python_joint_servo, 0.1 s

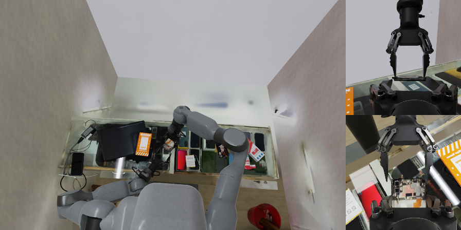R joints 24 69 -84 71 24 16 -70, 427 -5 91, -35 20 -91, 50 86 0, 70. L joints 53 -43 42 -106 -28 -15 -35, 391 12 96, 85 -50 -18, -51 -86 1, 85. Camera 74 -36 1360, 42 1 -91, 6 -100 1
right.servo_j([0.423, 1.207, -1.474, 1.234, 0.422, 0.286, -1.227])
right.gripper.move(0.070)
left.servo_j([0.919, -0.755, 0.739, -1.849, -0.487, -0.255, -0.618])
left.gripper.move(0.085)

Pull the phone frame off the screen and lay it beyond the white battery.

right.gripper.move(0.054)
left.servo_j([0.901, -0.787, 0.735, -1.809, -0.493, -0.243, -0.613])
left.gripper.move(0.080)
